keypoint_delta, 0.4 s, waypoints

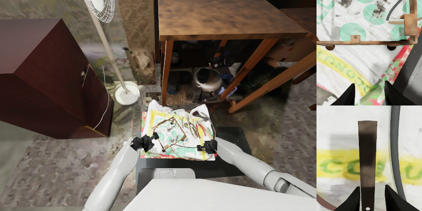R 410 1039 170, 0 100 0, -5 0 100, 29. L -57 869 187, 41 89 22, 48 -1 -88, 33. Base. Camera 1072, -1 86 51, 100 1 0

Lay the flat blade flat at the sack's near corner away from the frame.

R501445500501499495500500504 L500500500502500496498500504 B500500500
